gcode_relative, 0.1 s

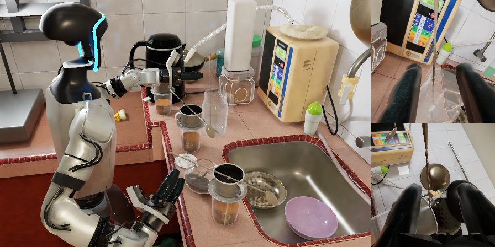R 150 -230 230, 79 37 49, -43 -25 87, 35. L 423 122 303, 93 -36 -4, -31 -87 39, 35. Camera -119 -733 738, 42 74 -53, 87 -50 0

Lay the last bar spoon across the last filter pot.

T1 G91 G1 X0.0 Y0.0 Z0.0 A0.0 B0.0 C0.0 S36.4
T2 G91 G1 X0.0 Y0.0 Z0.0 A0.1 B0.0 C0.1 S35.2
